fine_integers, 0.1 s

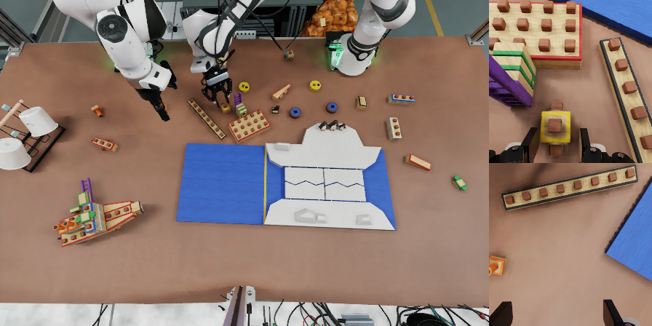R 350 -292 174, 0 -1 -100, 87 49 0, 89. L 230 -84 41, 45 23 -86, 47 -88 1, 44. Camera 826 30 936, -33 -2 -94, 0 100 -2
34953,-29201,17412,15779,27087,-79,8863,23008,-8413,4105,-28350,-7152,-7707,4363

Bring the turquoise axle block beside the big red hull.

34938,-29205,17392,15787,27085,-84,8935,19818,-6793,6465,-28145,-5319,-6722,8412
